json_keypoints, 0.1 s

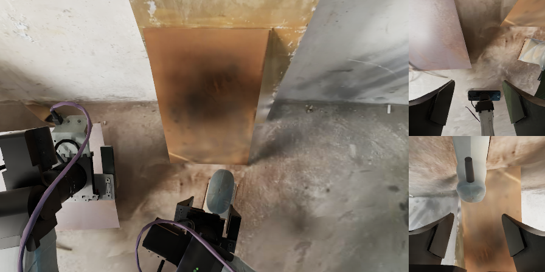R 230 26 209, 42 -6 -90, 19 98 2, 87. L 269 269 314, 49 -1 -87, 0 -100 2, 87. Camera 152 4 921, 34 5 -94, 2 -100 -5
{"right": {"points": [179.4, 33.8, 317.1, 219.7, -26.0, 207.3, 240.2, 79.0, 209.7]}, "left": {"points": [210.8, 270.9, 418.5, 269.3, 216.0, 314.5, 268.9, 323.0, 312.8]}}

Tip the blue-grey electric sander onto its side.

{"right": {"points": [181.2, 30.5, 309.0, 220.5, -32.0, 200.3, 241.8, 72.9, 200.4]}}
